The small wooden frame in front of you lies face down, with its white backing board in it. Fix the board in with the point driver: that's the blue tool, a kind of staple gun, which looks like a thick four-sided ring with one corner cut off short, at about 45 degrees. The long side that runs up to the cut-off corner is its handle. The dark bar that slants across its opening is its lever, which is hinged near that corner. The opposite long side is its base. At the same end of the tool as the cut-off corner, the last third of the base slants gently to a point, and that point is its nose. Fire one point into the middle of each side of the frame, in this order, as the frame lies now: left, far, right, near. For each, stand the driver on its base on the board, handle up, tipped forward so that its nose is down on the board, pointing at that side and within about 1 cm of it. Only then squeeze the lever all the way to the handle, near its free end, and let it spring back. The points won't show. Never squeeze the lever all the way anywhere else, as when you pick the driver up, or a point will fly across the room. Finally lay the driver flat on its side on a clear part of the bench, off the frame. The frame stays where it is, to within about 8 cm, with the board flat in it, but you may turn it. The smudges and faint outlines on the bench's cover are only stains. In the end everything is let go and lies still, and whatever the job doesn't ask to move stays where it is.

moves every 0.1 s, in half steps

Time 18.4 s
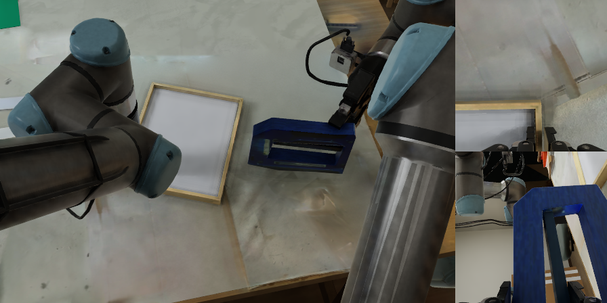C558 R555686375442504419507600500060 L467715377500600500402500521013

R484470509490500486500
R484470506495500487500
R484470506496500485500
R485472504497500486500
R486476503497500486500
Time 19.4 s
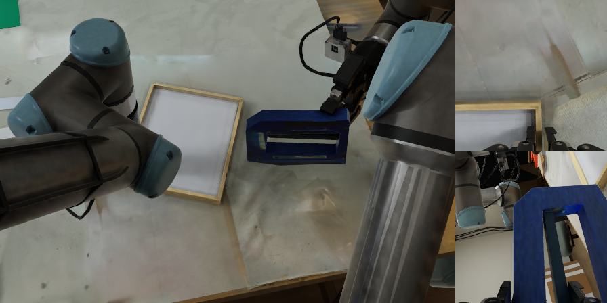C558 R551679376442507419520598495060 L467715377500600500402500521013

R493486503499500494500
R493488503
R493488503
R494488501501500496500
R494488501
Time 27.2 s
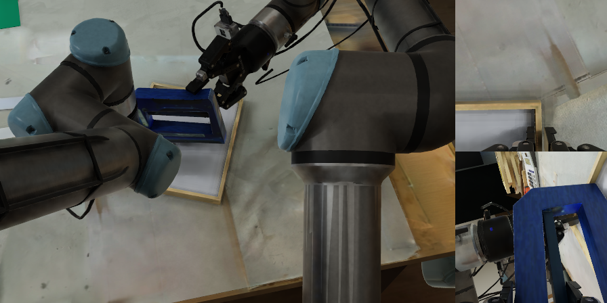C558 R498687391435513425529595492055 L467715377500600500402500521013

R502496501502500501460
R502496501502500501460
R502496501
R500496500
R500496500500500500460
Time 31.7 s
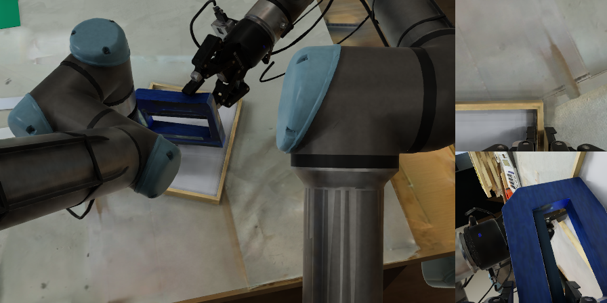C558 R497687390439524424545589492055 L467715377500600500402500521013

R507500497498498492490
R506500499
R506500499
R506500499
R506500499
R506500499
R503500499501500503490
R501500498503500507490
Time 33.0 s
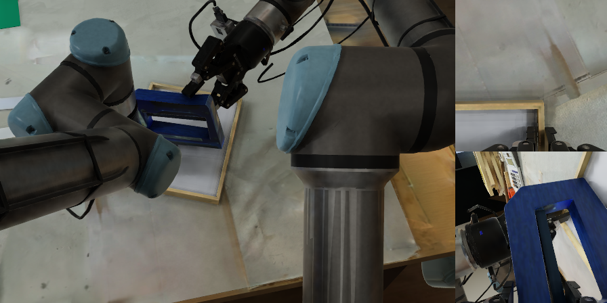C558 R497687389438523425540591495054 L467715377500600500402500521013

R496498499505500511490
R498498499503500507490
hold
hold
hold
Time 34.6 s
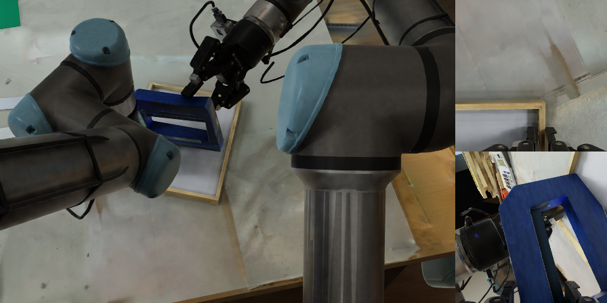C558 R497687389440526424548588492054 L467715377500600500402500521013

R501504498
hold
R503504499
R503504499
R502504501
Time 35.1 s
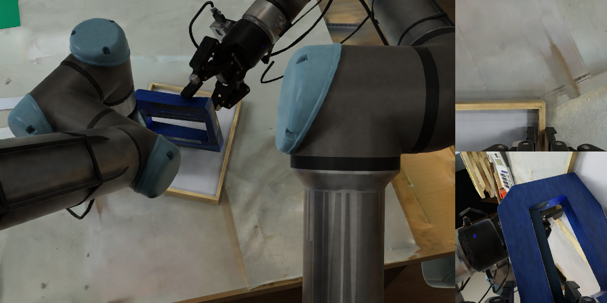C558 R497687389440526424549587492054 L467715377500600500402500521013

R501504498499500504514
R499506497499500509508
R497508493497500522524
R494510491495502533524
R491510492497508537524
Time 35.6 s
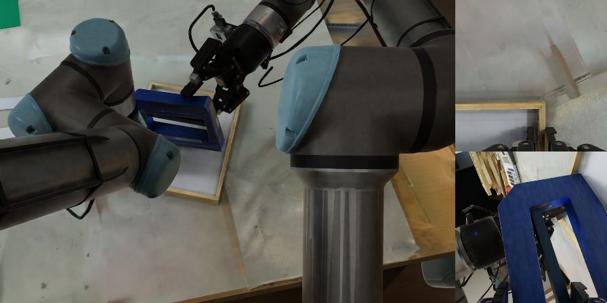C558 R497688388439521424542590491066 L467715377500600500402500521013

R493508493498514538513
R493504495500512529500 L500500500500500500487
R495502497501510520490 L500500500500500500487
R497498501500506510481 L500500500500500500487
R501494503501502506481
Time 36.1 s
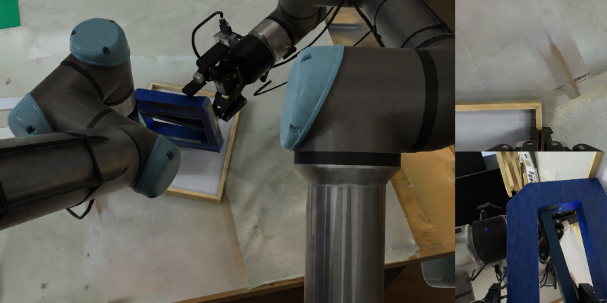C558 R496689387432511427528595489076 L467715377500600500402500521006

R501490503501502503481 L500498500500500500493
R502488504500500500485 L500496500500500500493
R499482504500500500491 L507496490500488500493
R498474503500500500493 L514496480500478500494
R498468503 L521496473501468498493
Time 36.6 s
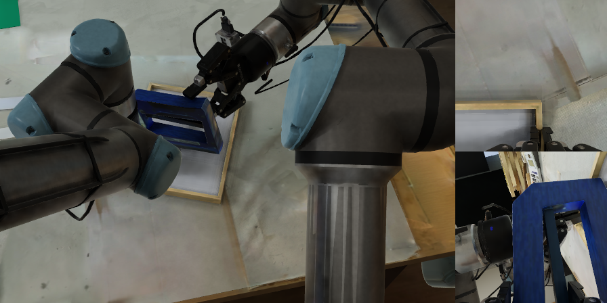C558 R496687387432510427528595488059 L467715376500600500401500517006

R498472503 L528496466501462498494
R495476504 L531498465501458498494
R495484504503498499500 L531498465500456500494
R495490504503496499500 L534498465500456500494
R495492504 L535498466500454500494
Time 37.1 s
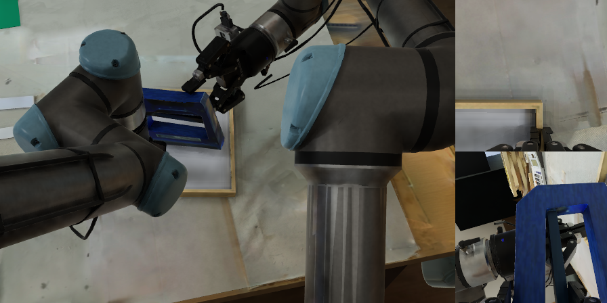C558 R496684388432510427528595488060 L471715371500600500400500495006

R495494504 L536498469500456500494
R493498503500496500500 L539500471500454500494
R493498503 L541500472500454500494
R493498503500496500500 L540500474501456498494
R493500503500494500500 L543500476501456498494
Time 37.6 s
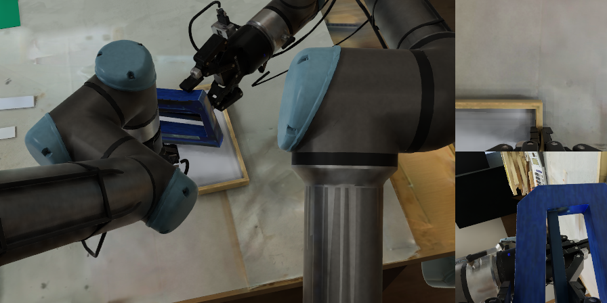C558 R495684388433511426528595489060 L476715367500600500403500474006

R493500503 L544498479501454498494
R495500504 L544498479500456500494
R495498504 L544498482500454500494
R495498504500496500500 L546498483500454500494
R495498504 L546500486500456500494
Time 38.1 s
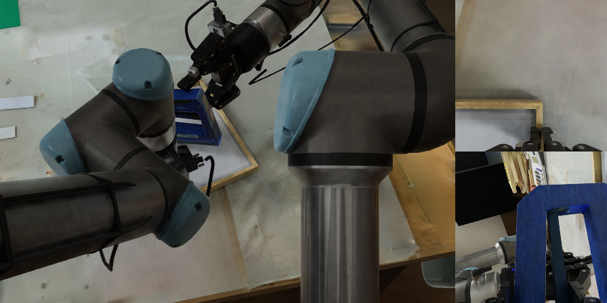C558 R494684389435510425528595489060 L483715363500600500413500450006

R493498503502494501500 L547500488500454500494
R493500503 L547500491500454500494
R493500503 L546500493500456500494
R495500504 L547500496500454500494
R495498504500496500500 L547500498500454500494
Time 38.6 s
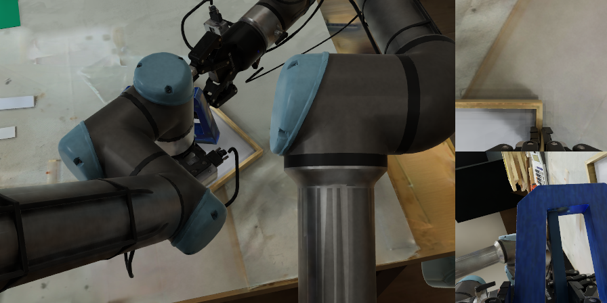C558 R493684389436510424528596490060 L490715362500600500427500431006

R495498504 L549500500500456500494
R496498502500494500500 L547502503500456500494
R494498501 L545502504500458500494
R494500501 L543502505500460500494
R496500502 L535500505500466500494
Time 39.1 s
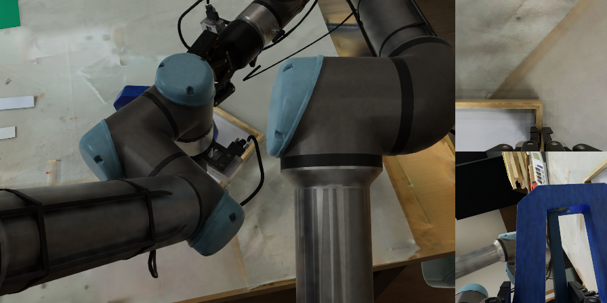C558 R493683390438510422528596490060 L497715362500600500443501418006

L533500505500468500494
L530500506500472500494
L529500508500474500494
L526500508500476500494
L523502509499478502494
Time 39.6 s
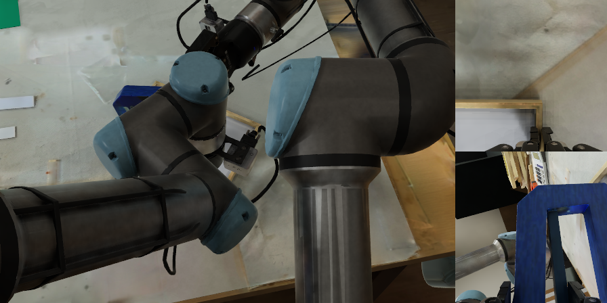C558 R493684390438510422528596491060 L502715363501600500458501409006

L522502507499480502494
L515502506499484502494
L514502505500486500494
L513500506500486500494
L513500506500488500494
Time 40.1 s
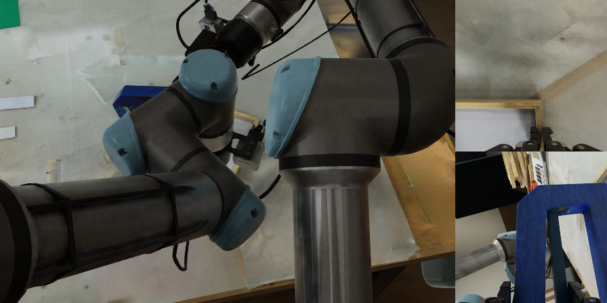C558 R492683390438510422528596491060 L504715364500600500466500406006

L513500506500488500494
L511500505500488500494
L509502504500490500494
L509502504500490500494
L509502504500490500494
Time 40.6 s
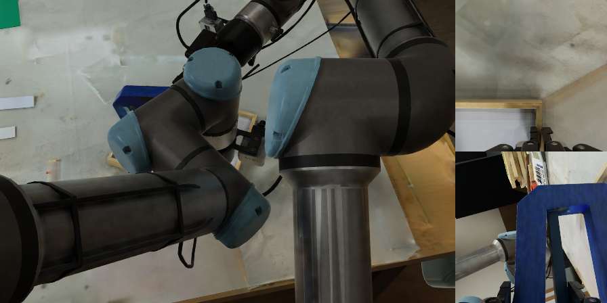C558 R492683390438510422528596491060 L506715365500600500471500404006

L509500504500492500494
L509500504500492500494
L508500503500492500494
L508500503500492500494
L508502503500492500494
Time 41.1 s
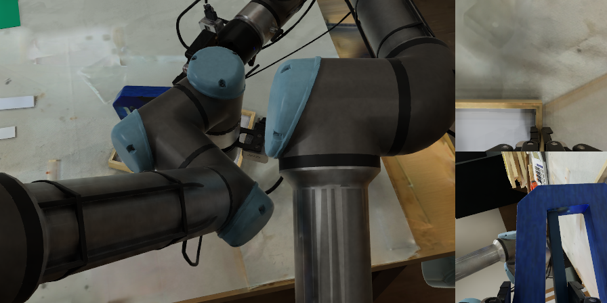C558 R492684390438510422528596491060 L507715366501600500476500403006

L508502503500492500494
L508502503500494500494
L506502502499496502514
L503502502499496502507
L502504501499498502507
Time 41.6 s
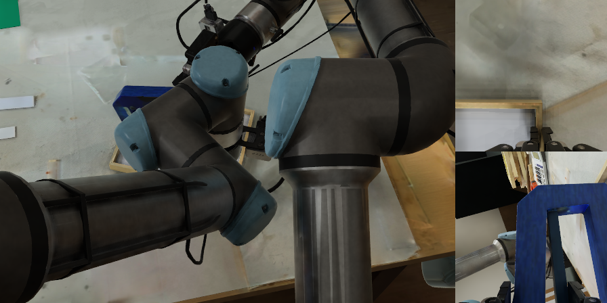C558 R492684390438510422528596491060 L508715366500600500478500402006

L500504500500498500507
hold
hold
hold
hold
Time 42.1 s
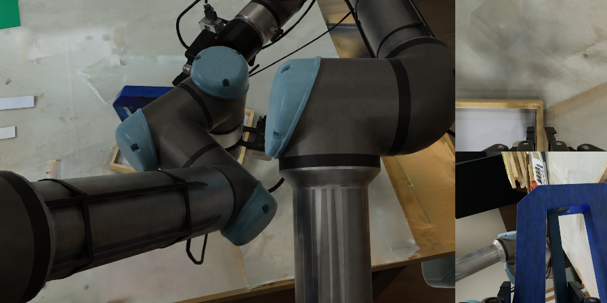C558 R492684390438510422528596491060 L508715366500600500479500402013

hold
hold
L500498500500502500509
L500494500500502500509
L502472501500502500509
L500452500500500500509
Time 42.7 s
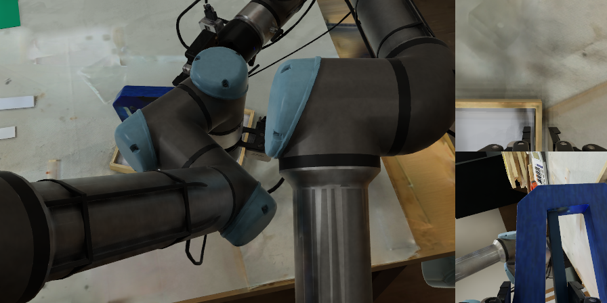C558 R492684390438510422528596491060 L508715366500600500479500402021

L494412477
L487380455
L454368464500494493540
L420366482501486484540
L391370503501480477540
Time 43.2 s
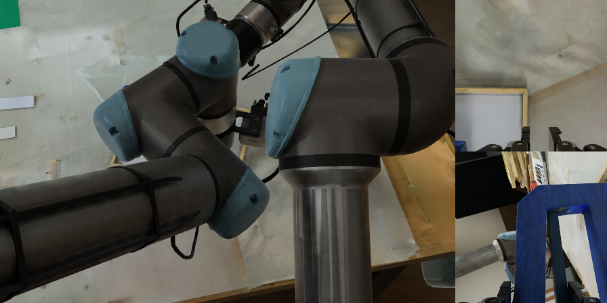C558 R492684390438510422528596491060 L503698362503600500481501402029

L372374521500476471540
L396406521501482477540
L394406524500480476535
L389404528501480474525
L376396532500478471525
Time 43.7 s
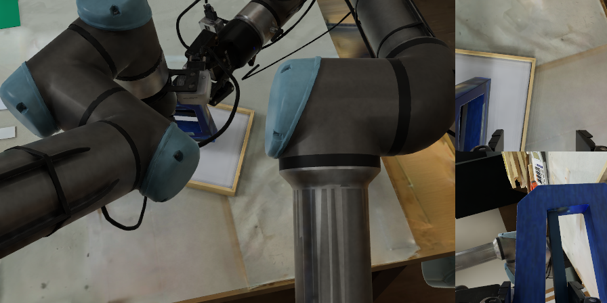C558 R492684390438510422528596491060 L486683366516599502492503400079

L367388535500476468514
L395412525500480476500
L393408529500480476500
L390402529501478474500
L378394533502476472500
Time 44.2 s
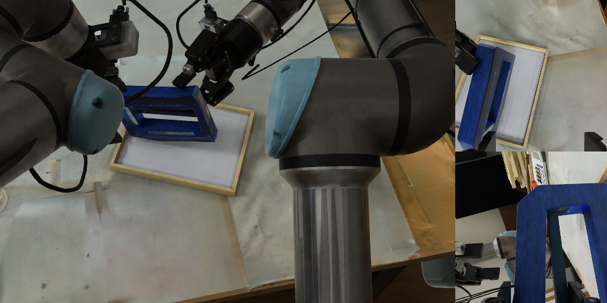C558 R492684390438510422528596491060 L469668370530595504504503400087

L369384536502474470500
L396408528501480477500
L393406529501480474500
L389404531501480474500
L377394534500478471500
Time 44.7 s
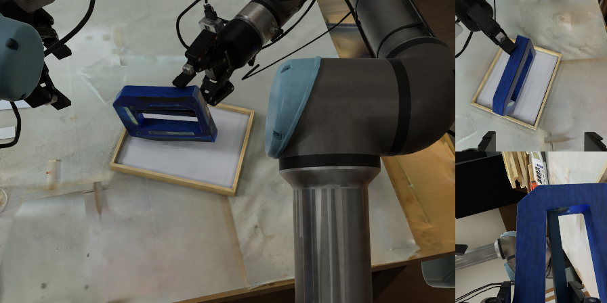C558 R492684390438510422528596491060 L452654375542590508516502401087

L366384536502474470500
L396408528503480475500
L426434520502486482500
L459462511501492491500
L479480505501496496500
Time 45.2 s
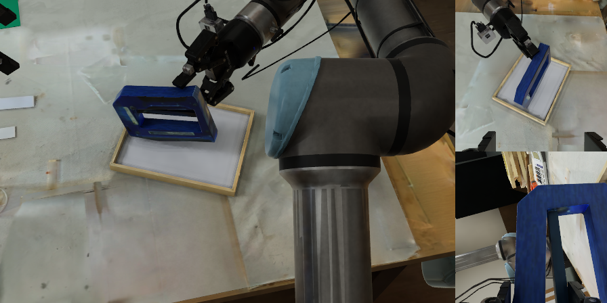C558 R492684390438510422528596491060 L438642379551585513525500403087

L491490503
L494494501
L497496501
hold
hold
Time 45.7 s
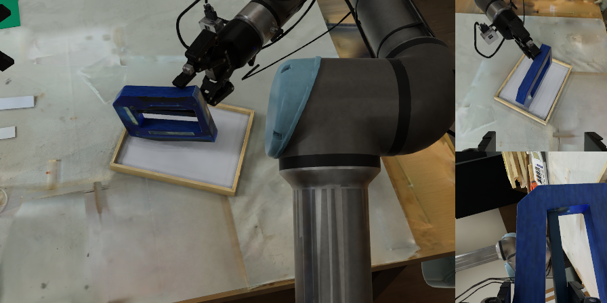C558 R492683390438510422528596491060 L437641379551585514525500403087

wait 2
R499502502
R499504504501502503500
R500508507
R499510509501504506500
R499512509
R499512509
R500512507501504503500
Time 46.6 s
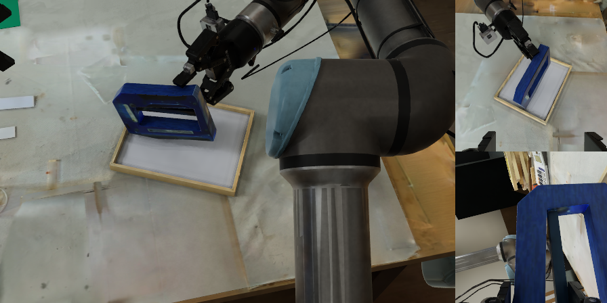C558 R492684391437510423526596491060 L437641379551585514525500403087

R500512507
R500512507501504503500
R500512507
R501512506
R499512504501502503500
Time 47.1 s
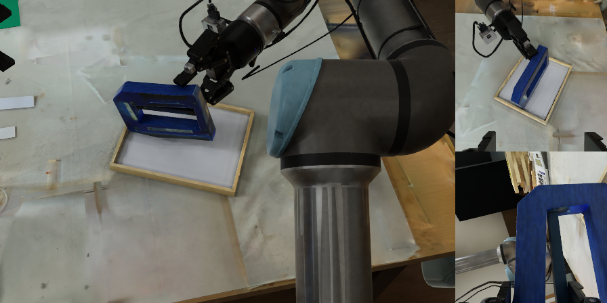C558 R492685392436509424525597491060 L437641379551585514525500403087

R499510504
R499510504500502500500
R501512503498502496500
R501512503497502493500
R500514500497500491500
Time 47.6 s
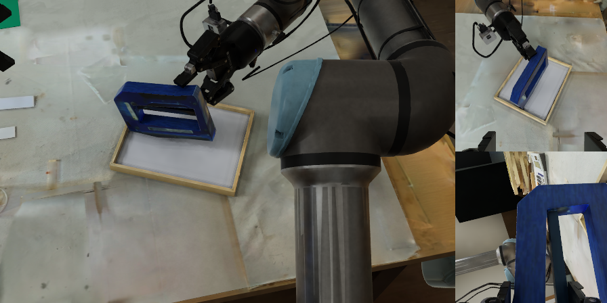C558 R492686393435510424525597491060 L437641379551585514525500403087

R500510500497500491500
R500508500497500493500
R500506500
R498506499
R498506499
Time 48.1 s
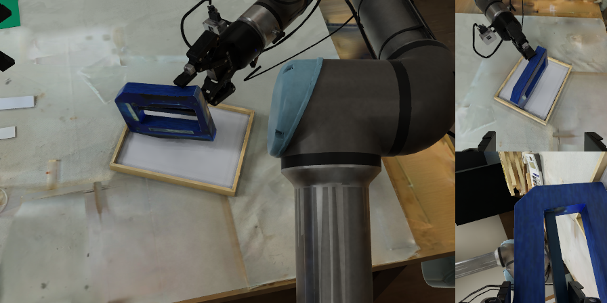C558 R493687393435511424528595490060 L437641379551585514525500403087

R498504499
R498504499
R498504499
R498504499
R508510496502500508500
R516516494506500516500
R518516495505500518500
R523518494505500521500
R525518493506500523500
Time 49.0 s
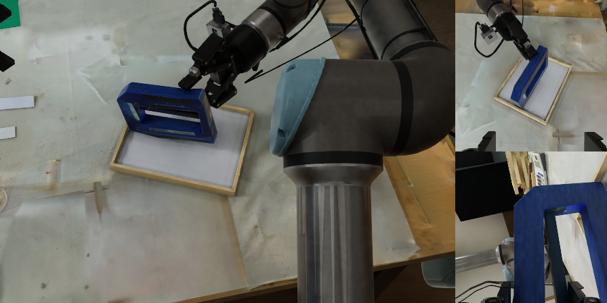C558 R494688393435509425523597492060 L437641379551585514525500403087

R526518491506500526500
R523516491504500522500
R520516492504500522500
R520516492505500521500
R519518494505500521500
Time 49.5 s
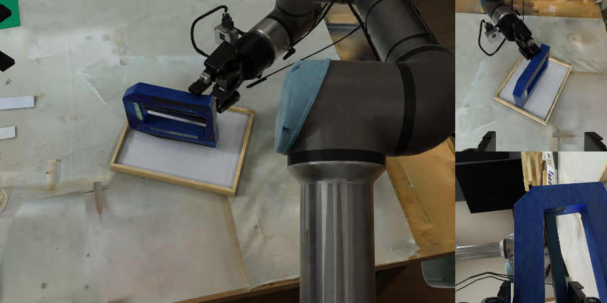C558 R498690392434503425510599496060 L437641379551585514525500403087

R517516492505500518500
R517516492505500518500
R515516493503500517500
R515516493504500515500
R511514495502500511500
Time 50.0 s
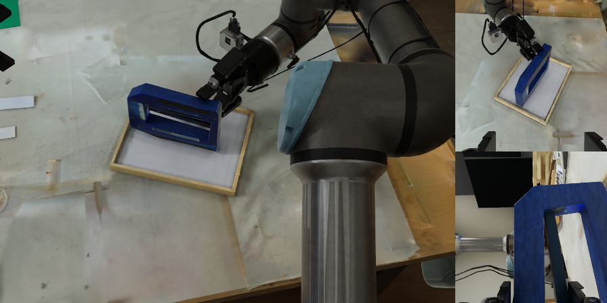C558 R500692391434499425501600499060 L437641379551585514525500403087

R508512496502500508506
R503512495500500507506
R502514494499500504518
R499514494499500504518
R499514494499500502515
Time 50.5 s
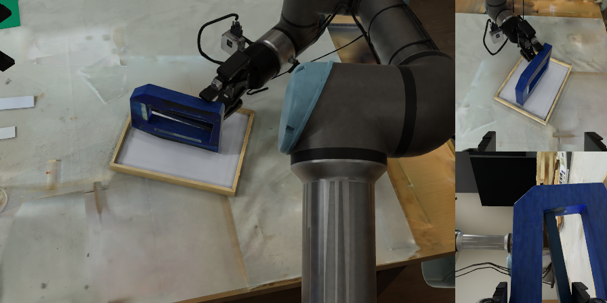C558 R501693390434498425497600499068 L437641379551585514525500403087

R499514494499500502512
R497512493499498497514
R497510493499496494507
R497508493499496494507
R496506492498494496507
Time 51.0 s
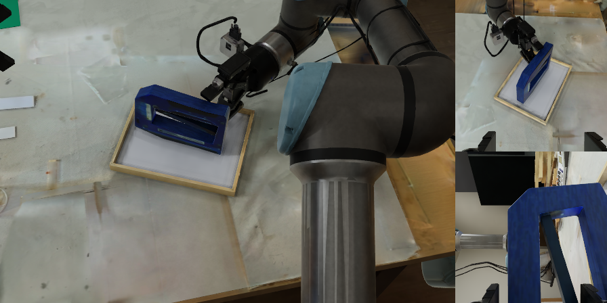C558 R501694390435498424498600499083 L437641379551585514525500403087

R496504492
R496502492
R496504492498496499500
R497504491
R497504491498496499500
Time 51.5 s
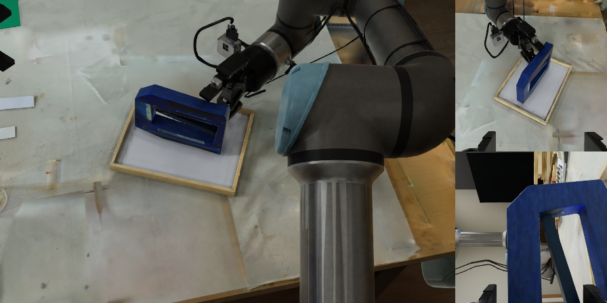C558 R500694389436498423499600499085 L437641379551585514525500403087

R498504492
R499504494
R498504496
R499504497
R499504497
R499504497
R498504499
R500504500
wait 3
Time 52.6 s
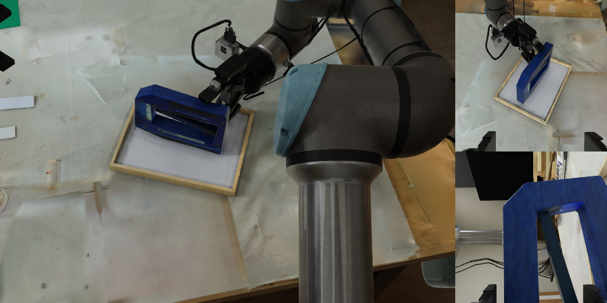C558 R500694388437498422500600498085 L437641379551585514525500403087

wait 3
R506498499
R511498498502502501500
R516498499502502501495
R517496497502502501495
R516496499503502499488
